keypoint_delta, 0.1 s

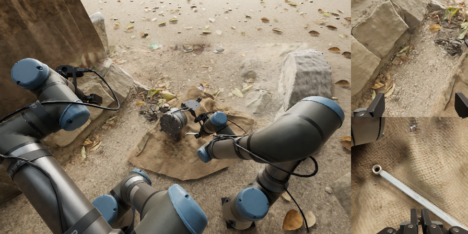R 161 939 581, -19 94 29, 84 0 54, 9. L -368 518 475, -5 87 49, 100 1 7, 88. Camera 964, 0 79 62, 100 0 0

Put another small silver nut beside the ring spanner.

R500501499506500503496500496
